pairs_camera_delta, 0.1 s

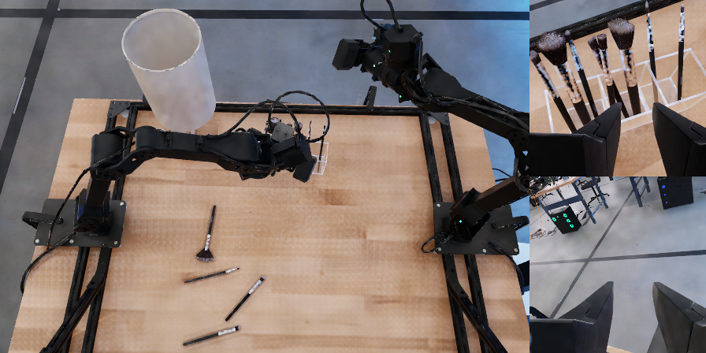R 200 -310 946, -44 -62 64, 87 -12 48, 25. L 55 -66 1009, 36 -24 90, 87 43 -24, 21. Camera 1025, 1 -42 -91

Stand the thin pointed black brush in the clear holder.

R: position x=+0 y=+0 z=+0 grip=+1 | L: position x=-17 y=+104 z=+7 rotation rx=-9.8 ry=-6.5 rz=+20.5 grip=+1
